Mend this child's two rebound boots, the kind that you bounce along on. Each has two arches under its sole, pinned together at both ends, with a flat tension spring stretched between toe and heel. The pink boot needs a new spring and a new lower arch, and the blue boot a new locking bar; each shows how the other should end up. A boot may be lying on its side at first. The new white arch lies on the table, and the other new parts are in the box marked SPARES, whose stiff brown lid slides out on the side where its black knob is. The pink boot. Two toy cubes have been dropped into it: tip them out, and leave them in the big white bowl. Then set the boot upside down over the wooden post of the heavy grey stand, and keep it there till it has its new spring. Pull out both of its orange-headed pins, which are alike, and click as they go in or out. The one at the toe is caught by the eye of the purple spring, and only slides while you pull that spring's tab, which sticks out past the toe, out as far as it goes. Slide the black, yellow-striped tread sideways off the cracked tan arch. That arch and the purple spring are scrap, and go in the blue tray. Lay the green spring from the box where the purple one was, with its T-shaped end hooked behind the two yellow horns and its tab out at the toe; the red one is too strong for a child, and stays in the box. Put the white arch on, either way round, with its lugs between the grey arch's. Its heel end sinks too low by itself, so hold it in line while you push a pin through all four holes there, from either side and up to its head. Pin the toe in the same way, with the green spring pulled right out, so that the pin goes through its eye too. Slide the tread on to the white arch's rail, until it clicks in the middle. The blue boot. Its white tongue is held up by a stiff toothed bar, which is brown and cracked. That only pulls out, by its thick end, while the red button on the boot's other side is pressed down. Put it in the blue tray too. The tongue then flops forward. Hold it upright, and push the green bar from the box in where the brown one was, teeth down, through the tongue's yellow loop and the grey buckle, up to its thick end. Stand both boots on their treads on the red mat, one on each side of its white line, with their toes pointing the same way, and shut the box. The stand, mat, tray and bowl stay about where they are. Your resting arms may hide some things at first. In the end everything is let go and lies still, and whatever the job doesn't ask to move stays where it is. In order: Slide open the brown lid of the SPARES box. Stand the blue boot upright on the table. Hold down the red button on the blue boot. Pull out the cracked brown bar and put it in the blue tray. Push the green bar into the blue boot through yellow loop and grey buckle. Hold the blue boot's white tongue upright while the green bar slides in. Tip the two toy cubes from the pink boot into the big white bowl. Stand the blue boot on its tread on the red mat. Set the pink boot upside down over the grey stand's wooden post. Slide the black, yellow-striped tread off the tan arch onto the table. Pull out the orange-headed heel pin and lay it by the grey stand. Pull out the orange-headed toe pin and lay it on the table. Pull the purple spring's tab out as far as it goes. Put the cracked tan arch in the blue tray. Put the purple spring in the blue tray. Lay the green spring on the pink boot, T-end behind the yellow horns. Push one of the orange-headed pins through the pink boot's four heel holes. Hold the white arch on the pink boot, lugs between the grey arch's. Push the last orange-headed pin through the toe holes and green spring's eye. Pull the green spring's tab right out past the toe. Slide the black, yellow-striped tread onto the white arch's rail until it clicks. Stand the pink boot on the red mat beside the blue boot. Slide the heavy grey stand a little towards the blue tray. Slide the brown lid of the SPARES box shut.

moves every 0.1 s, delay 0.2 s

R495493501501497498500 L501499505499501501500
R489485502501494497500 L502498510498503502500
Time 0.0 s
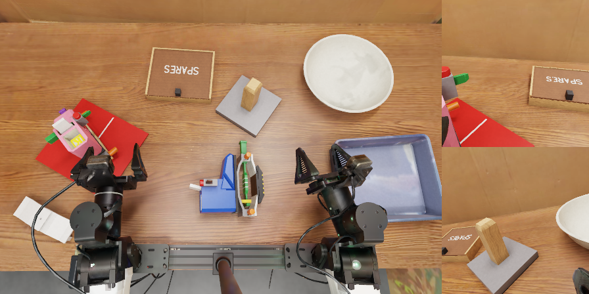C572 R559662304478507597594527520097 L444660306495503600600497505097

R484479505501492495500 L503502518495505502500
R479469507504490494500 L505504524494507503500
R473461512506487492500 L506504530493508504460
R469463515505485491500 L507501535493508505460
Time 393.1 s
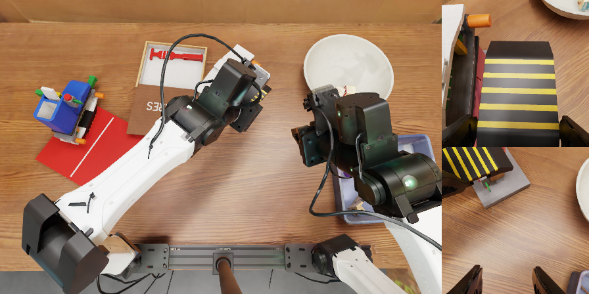C572 R549643306480578560593496536038 L520653330543570557577504437056

L506491504500503493490
L506490505501502493490
L506487507502501493490
L505485510503500492490
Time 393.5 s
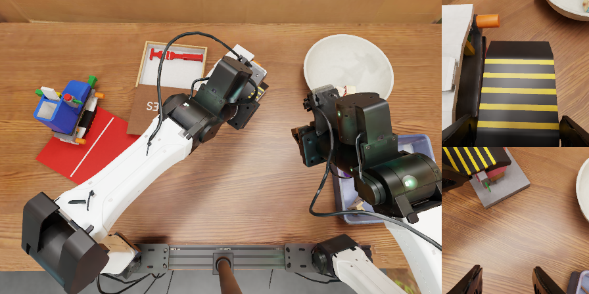C572 R549643306480578560593496536038 L518654332543569558578504437056

L504485511503500492490
L504486510502500493490
L505487507502501493490
L507486505502502493490
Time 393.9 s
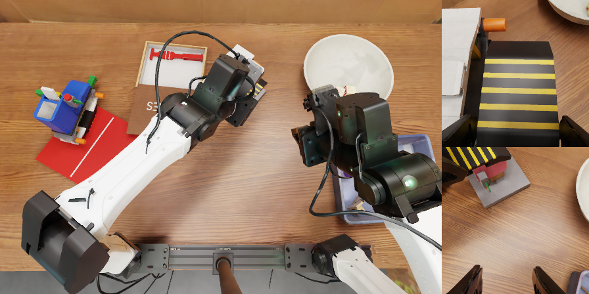C572 R549643306480578560593496536038 L517654334543568559579504439056

L508485504502502493490
L508485504502502493490
L508484504502502493490
L508484503502502493490
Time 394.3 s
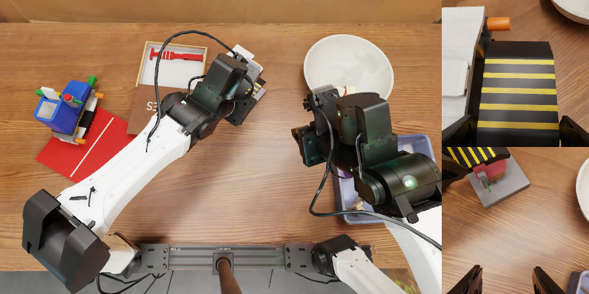C572 R549643306480578560593496536038 L517654334543568560579504439056

L507486502501501494490
L506487502501501495490
L504488503501500496490
L503488503502500497490
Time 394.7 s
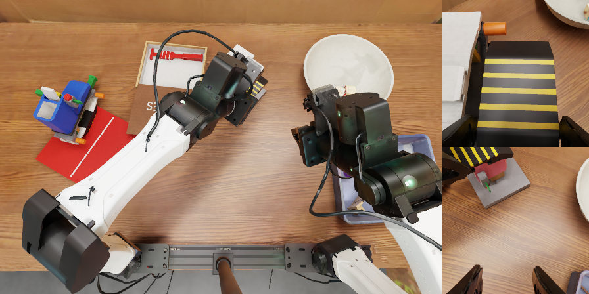C572 R549643306480578560593496536038 L518653334546567559578501438056

L502489504502499498490
L501491502
L500495501
hold
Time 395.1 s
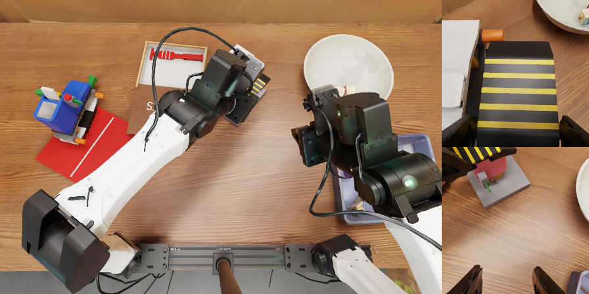C572 R549643306480578560593496536038 L519651335548565559578500437056

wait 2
L497500502
L495501503500500499490
L494501504
L493502504
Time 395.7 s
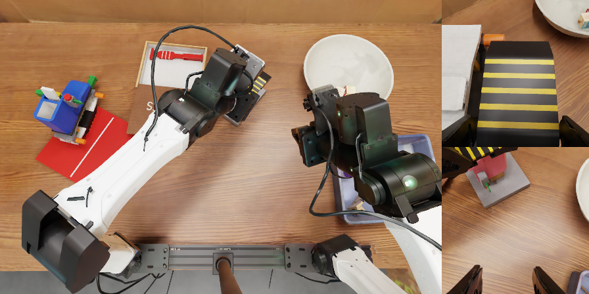C572 R549643306480578560593496536038 L519651335548565559578499438056

L494503503
L496503502
L498503500
L500503499
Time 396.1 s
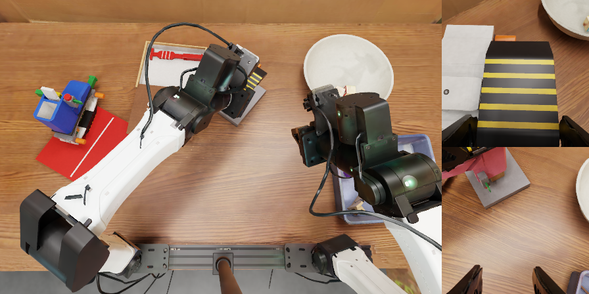C572 R549643306480578560593496536038 L517650338547564560579498439056

L500503499
L500503499
L500503499
L500503499
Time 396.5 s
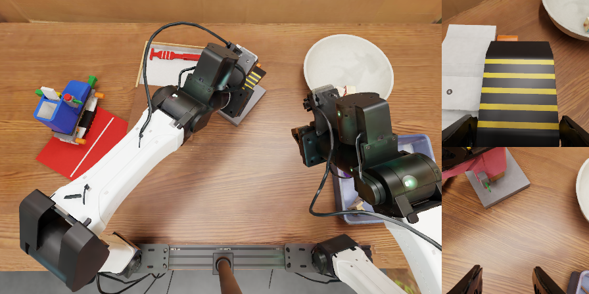C572 R549643306480578560593496536038 L516650338548564560579498439056

L500504498
L499504498
L499504498
L499504498
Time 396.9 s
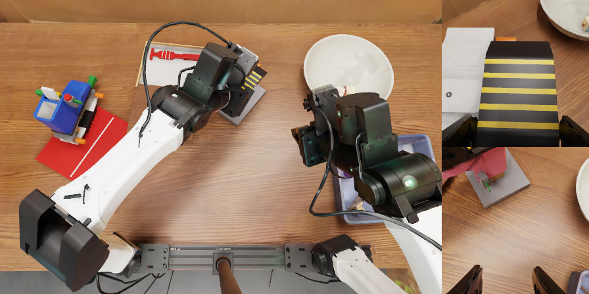C572 R549643306480578560593496536038 L517650338549564560578499438056

L499504498
L499504498
L499504499
L499502499
hold
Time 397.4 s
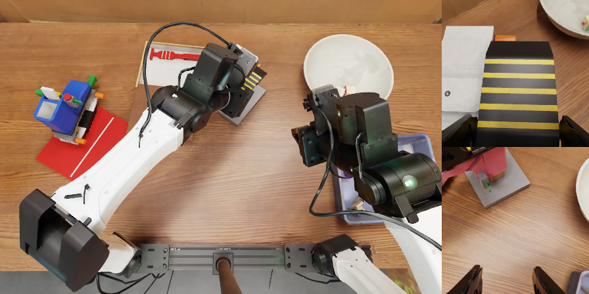C572 R549643306480578560593496536038 L517651338549564559578499438056

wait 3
L499499501
L498499502
L497499502
L497499503
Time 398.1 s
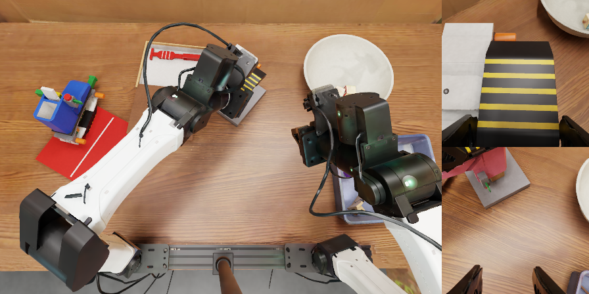C572 R549643306480578560593496536038 L516651338548564559578499438056

L497499503
L497498503
L499498502
hold
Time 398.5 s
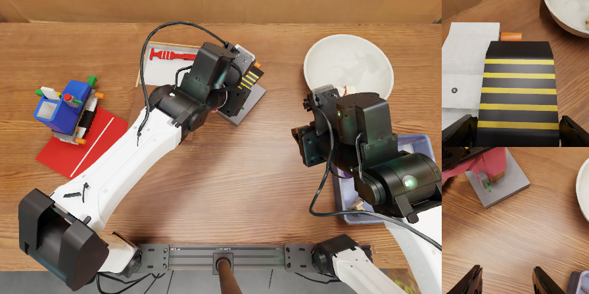C572 R549643306480578560593496536038 L515651339548564560579498438056

L501498500
L501498500
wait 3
L501498501
L500498501
L501498501
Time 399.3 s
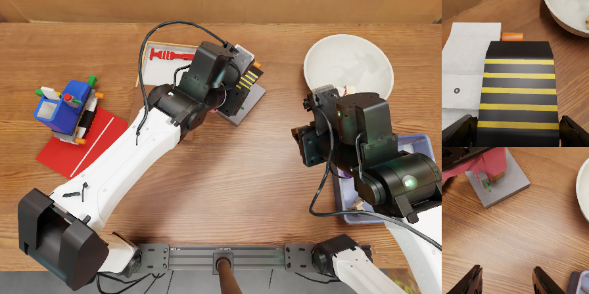C572 R549643306480578560593496536038 L515651339548564559578499438056

L501498501
L500498501
L500498501
L501498501
L501498501
L501498501
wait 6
L495505502500498501490
L489510503500497503490
L488503507501498502490
L488496511502499500490
L486496513
L484497513
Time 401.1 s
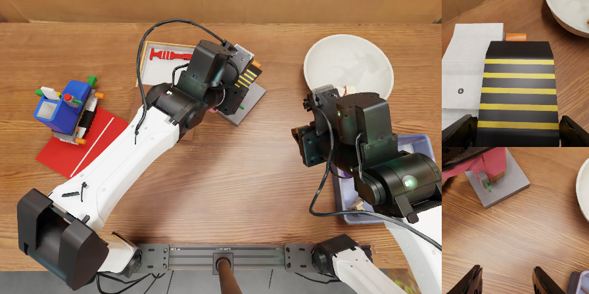C572 R549643306480578560593496536038 L514651340548564560578499438056

L486498512
L488497511
L488497511
L488497511
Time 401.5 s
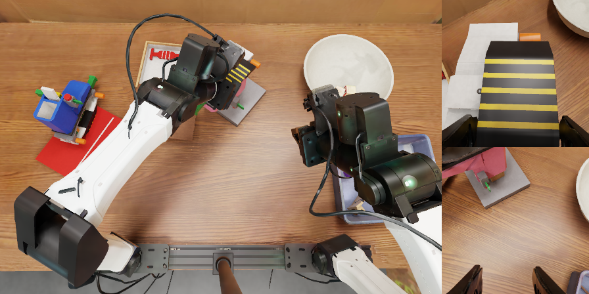C572 R549643306480578560593496536038 L510651342549564560579498438056

L488497511
L486498512502497502490
L485498512502497502490
L486498511502497502490
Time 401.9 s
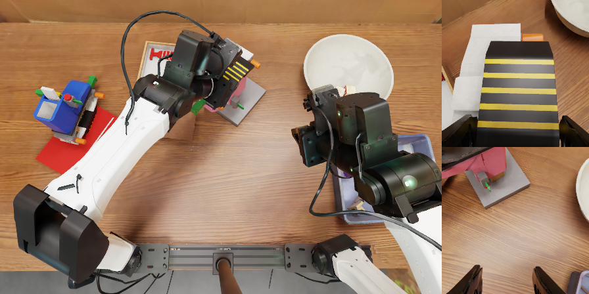C572 R549643306480578560593496536038 L509651343551564558577496436056

L488499509502498502490
L489500508502498502490
L490500507
L491501506501498501490
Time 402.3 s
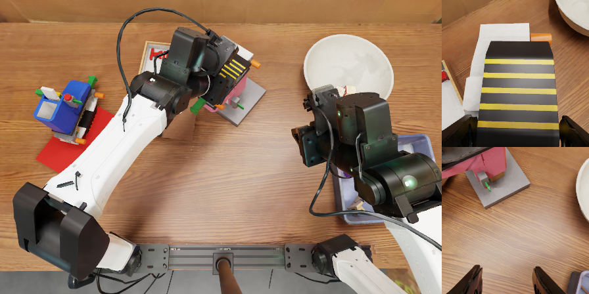C572 R549643306480578560593496536038 L507651345551564558577496436056

L491501506
L492501506
L492501506501498502490
L492501506501498502490
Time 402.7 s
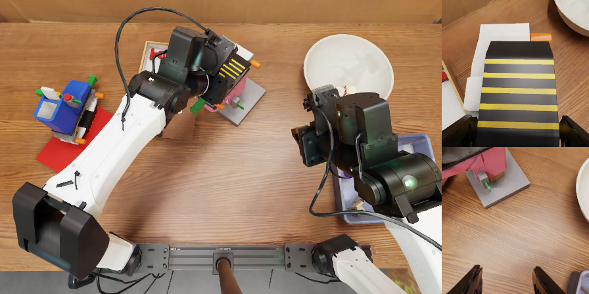C572 R549643306480578560593496536038 L507651345551564557577496436056

L493501505501498502490
L495501503
L497501502
L497501502
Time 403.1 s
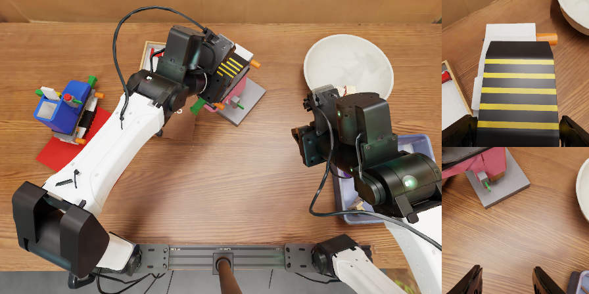C572 R549643306480578560593496536038 L506651346551564558577496436056

L497501502
L498501501
hold
hold
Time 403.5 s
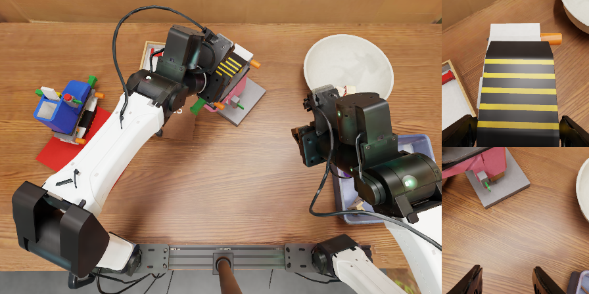C572 R549643306480578560593496536038 L505651346549564559578498437056

hold
L501500500500500500527
L501501500500500500527
L501500499500500500521
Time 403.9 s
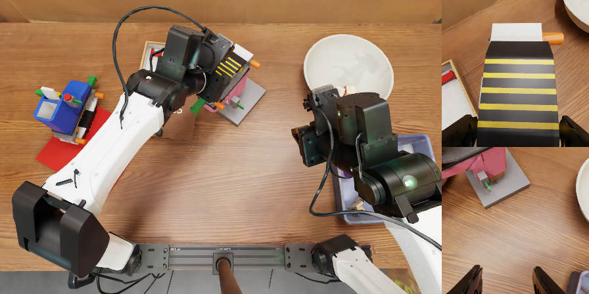C572 R549643306480578560593496536038 L505651346549564559578498438057

L504501497
L506501496499502498500
L506501496499502498500
L511502498498502498500
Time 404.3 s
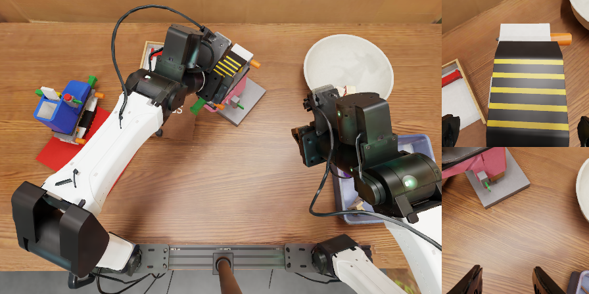C572 R549643306480578560593496536038 L503651347547564561579500439081

L515503499498502497500
L513502501498501497500
L513503503498501498500
L511501505
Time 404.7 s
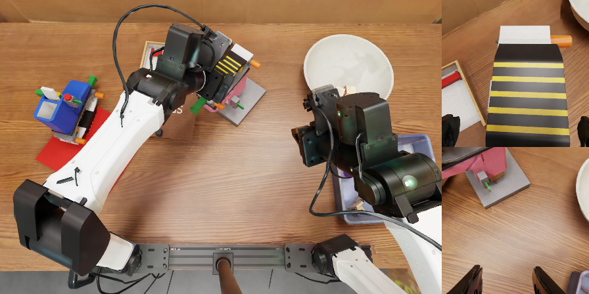C572 R549643306480578560593496536038 L504651348547564561579499439081

L509502506
L507503503
L505505501
L503506501
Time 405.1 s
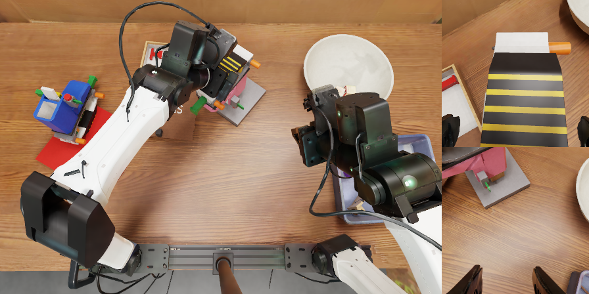C572 R549643306480578560593496536038 L506652350548564560579499439081

L502507501
L502508499
L503509497
L503509497
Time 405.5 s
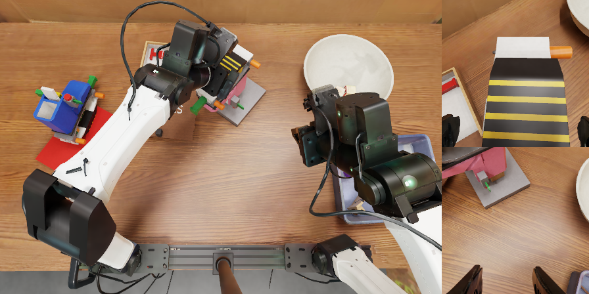C572 R549643306480578560593496536038 L507651351548563561579499439081

L503509496
L503509496
L503509496
L502509497
L501508497
L500507497
L500506497
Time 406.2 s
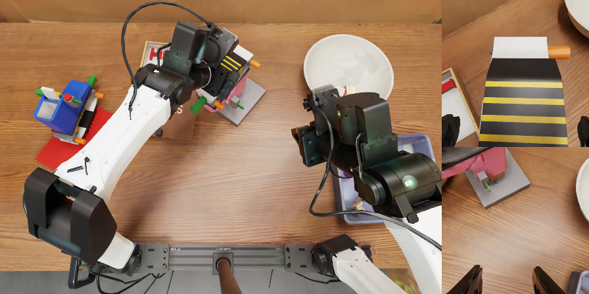C572 R549643306480578560593496536038 L507652351549563560578498438081

L499504498
hold
hold
hold
